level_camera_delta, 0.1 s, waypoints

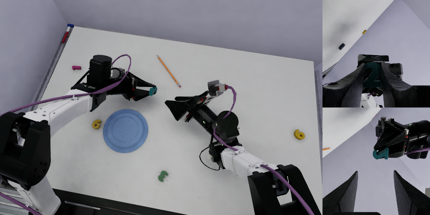R 47 644 277, -67 -1 74, -55 -66 -51, 60. L -34 664 330, 85 45 28, 17 -72 67, 23. Camera 779, 0 93 36, 100 0 0

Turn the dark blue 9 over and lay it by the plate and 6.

R543518477492504476499 L487506505517504520477
